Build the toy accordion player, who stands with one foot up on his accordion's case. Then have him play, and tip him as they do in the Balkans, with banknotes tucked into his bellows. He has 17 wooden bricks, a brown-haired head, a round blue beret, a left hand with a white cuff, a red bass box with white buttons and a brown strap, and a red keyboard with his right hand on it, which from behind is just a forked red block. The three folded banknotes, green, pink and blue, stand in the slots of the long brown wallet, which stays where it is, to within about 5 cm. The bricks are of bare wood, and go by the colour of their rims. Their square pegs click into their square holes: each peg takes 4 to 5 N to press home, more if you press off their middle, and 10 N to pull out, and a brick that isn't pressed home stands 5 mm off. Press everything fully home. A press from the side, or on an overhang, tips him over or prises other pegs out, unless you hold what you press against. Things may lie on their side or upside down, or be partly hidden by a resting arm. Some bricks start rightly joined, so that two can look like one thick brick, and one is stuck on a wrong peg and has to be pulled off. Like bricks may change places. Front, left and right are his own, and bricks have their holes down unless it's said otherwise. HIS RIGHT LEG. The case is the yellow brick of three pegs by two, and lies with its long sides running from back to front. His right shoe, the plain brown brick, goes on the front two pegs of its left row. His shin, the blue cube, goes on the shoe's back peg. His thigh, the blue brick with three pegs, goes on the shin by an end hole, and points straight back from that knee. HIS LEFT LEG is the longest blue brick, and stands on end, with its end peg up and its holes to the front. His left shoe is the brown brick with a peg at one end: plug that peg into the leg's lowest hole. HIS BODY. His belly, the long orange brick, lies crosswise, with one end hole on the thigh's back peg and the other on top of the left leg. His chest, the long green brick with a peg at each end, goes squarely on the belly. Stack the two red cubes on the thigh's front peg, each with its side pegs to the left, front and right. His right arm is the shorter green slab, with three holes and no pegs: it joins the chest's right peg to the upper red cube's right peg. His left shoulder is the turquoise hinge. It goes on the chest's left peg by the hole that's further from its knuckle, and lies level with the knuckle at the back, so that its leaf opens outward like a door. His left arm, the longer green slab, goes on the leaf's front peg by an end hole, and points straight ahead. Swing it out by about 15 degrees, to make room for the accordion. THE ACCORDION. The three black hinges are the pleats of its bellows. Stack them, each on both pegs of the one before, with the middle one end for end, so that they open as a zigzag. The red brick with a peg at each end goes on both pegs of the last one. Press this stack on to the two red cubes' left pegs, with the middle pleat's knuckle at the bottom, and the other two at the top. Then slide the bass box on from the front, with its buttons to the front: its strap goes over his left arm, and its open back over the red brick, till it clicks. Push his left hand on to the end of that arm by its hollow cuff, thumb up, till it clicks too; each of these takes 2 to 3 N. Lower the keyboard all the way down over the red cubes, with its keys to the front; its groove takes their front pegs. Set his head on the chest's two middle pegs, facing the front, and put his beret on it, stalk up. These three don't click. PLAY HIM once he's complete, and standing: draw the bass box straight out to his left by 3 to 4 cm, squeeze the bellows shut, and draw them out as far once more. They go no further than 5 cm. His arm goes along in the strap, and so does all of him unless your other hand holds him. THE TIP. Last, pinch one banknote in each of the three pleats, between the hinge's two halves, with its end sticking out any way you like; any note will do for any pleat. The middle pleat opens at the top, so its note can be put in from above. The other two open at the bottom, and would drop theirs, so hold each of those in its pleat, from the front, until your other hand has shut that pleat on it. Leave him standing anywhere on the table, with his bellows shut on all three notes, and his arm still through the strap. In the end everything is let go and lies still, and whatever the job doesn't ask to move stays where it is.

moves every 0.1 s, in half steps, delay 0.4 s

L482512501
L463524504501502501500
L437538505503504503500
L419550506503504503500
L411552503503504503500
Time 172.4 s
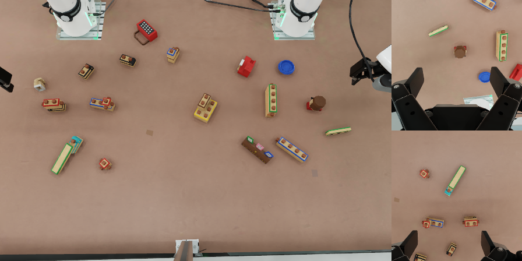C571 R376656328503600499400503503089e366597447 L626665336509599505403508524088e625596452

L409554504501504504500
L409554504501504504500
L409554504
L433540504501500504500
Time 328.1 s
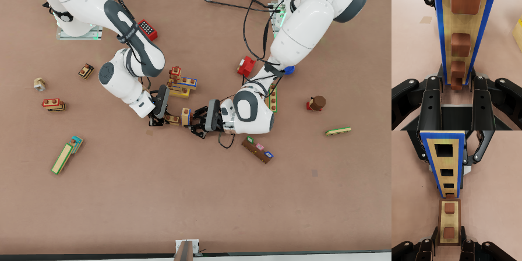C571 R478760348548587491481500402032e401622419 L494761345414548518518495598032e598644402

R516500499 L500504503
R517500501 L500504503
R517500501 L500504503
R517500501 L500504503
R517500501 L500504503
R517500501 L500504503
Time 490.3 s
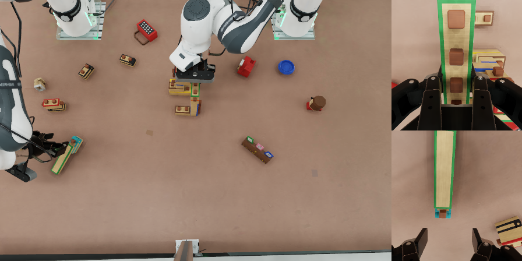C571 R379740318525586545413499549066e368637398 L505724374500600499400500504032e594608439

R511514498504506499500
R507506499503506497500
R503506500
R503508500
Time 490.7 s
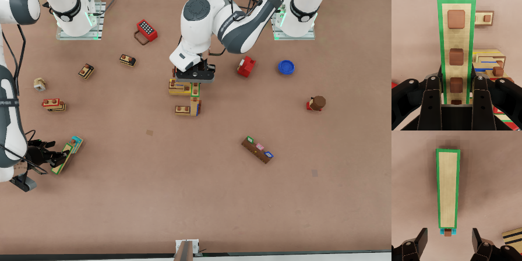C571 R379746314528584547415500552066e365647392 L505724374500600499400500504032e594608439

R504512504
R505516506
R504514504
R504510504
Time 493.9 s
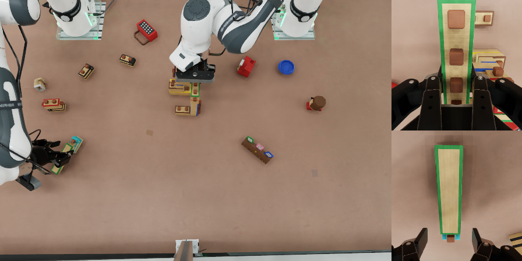C571 R381749315531583547416500554066e365648392 L505724374500600499400500504032e594608439

R517546531 L502474482500530500490
R516538529 L503474473500546500490
R512530525 L502476466500554500490
R506514516 L499474460500558500490
R502504509 L495474456500558500490
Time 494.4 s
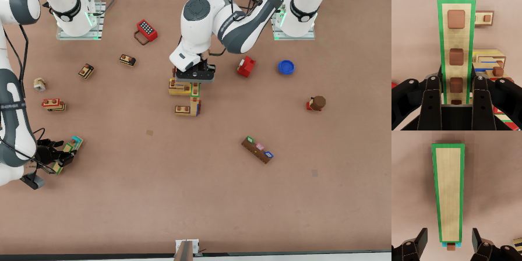C571 R382755318531583547417500555066e366647393 L505724373500600499400500509032e594608438

R498498504 L489476456500558500490
R499496501 L485476454503560500490
L481476455503560500490
L482476454503560500490
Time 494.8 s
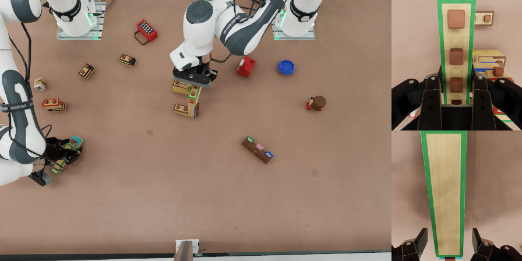C571 R384759320531583547417499555066e367646393 L508723370501600498406501535032e595609437

L482476454503560500490
L484476452503560500490
L484476452503558500490
R494500500 L484476455504558499490
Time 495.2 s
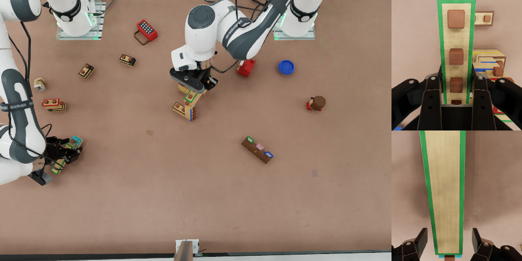C571 R384758321531583547417500555066e367646393 L508724365501600498420502560032e595610435

R494500500 L485476457504558499490
R494500500 L486476458504554499490
R496500501 L486476467506542500490
R496500501 L486482475506532500490
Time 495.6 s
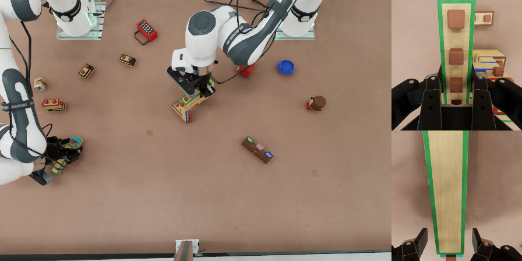C571 R385758321530583547416499555066e367645393 L508723360501600498440502580032e595612432

L488488481506524500490
L488490487504518499490
L491496490504512499490
L490500492504510499490
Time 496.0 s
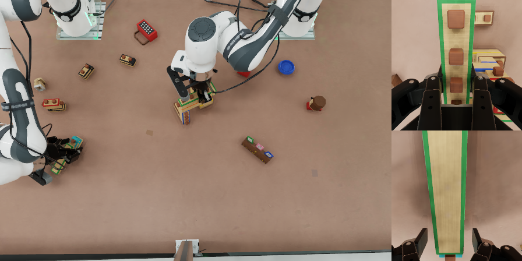C571 R384758321530583547416499555066e367645393 L508723355501600498459502591032e594614429

L490502492504508499490
L490502492504508499490
L492502494504508499490
L492502494506508500490
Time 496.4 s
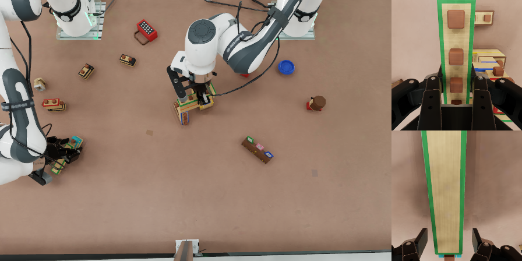C571 R384758321530583547416499554066e367645393 L508724354500600497463502593032e594614428

L492502494506508500490
L492502494506508500490
L492502494506508500490
L492502494506508500490
L492500494504506499490
L492500494
L492500497
L492500500
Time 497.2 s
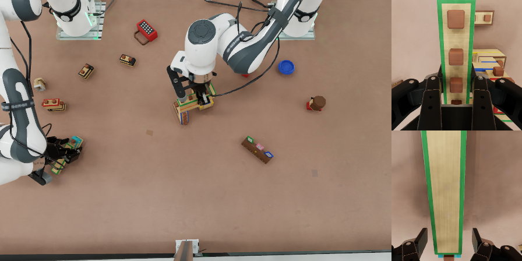C571 R384758321530583547416499554066e367645393 L508724354500600498465502594032e594615428

L492502500
L492502500
L492502500
L492502500
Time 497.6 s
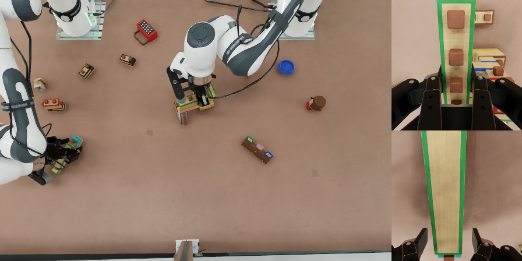C571 R384758321530583547416499554066e367645393 L508723353501600499467501594032e594615426

L492502500
L492502500
L492502500
R500500500500498500460 L492502500
R500500500500498500460 L492502500
R500500500500500500460 L492502500
R500500500500500500460 L492502500
R500500500500500500469 L492502500
R499500499500500500469 L492502500
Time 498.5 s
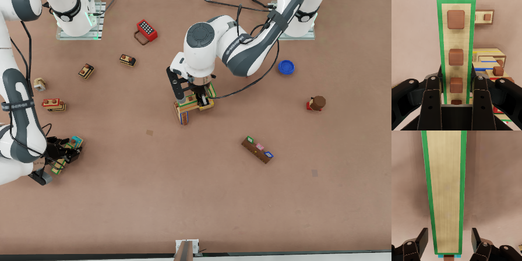C571 R384758321530583547416500554047e367645393 L508723353501600499467501594032e594616426

R499500499500500500469 L492502500
L492502500
L492502500
L492502500
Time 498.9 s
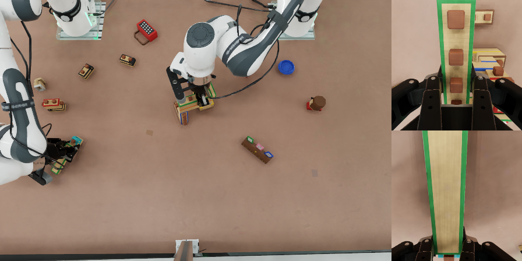C571 R384758321530583547416500554032e367645393 L508723353501600499467501594032e594616426

L492502500
R500480500 L492502500
R500460500 L492502500
R524428505503510497490 L492502500
R546402512509520495490 L492502500
R571404519515532492490 L492502500
R589418524519538488490 L492502500
R584442524518534490490 L492502500
R586460527523536490490 L492502500
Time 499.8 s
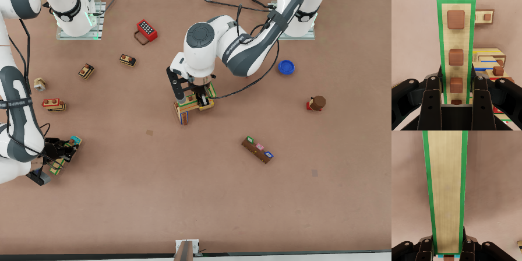C571 R385752320531583546417500556032e367642395 L508724353501600499467501594032e594616426

R591466526526540490490 L492502500
R575472521522534491490 L492502500
R578470521524536491490 L492502500
R585466520526540490490 L492502500
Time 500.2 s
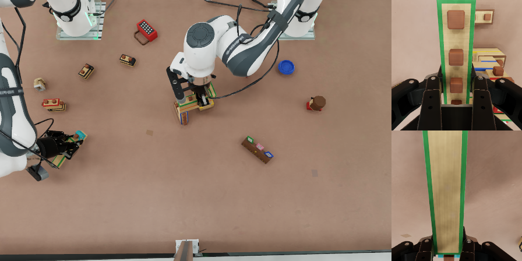C571 R397741322543578546427500568032e368636398 L508724353501600499467501594032e594616426

R567472515522532491490 L492500500
R573472515524534491490 L492500500
R579470512529538493490 L492502500
R589468511534544490490 L492502500
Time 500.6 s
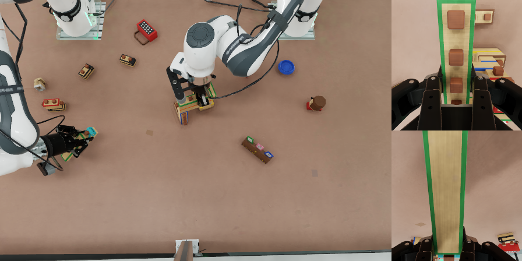C571 R408738325554571546440494579032e368635399 L508724353501600499467501594032e594616426

R593468513537544491490 L492500500
R590468513539544492490 L492500500
R587466513540544491490 L492500500
R583464511541544492490 L492500500
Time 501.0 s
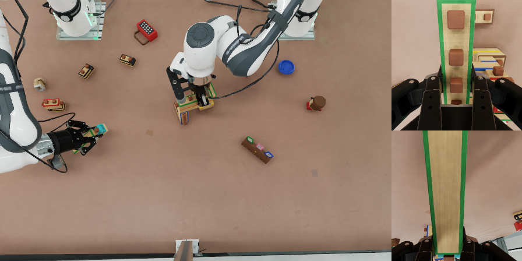C571 R419735327564562545453486587032e369633400 L508724354501600499467501594032e594616426

R580464511543542494490 L492500500
R576464509544540492490 L492500500
R575462508546540494490 L492500500
R570462506547538492490 L492500500
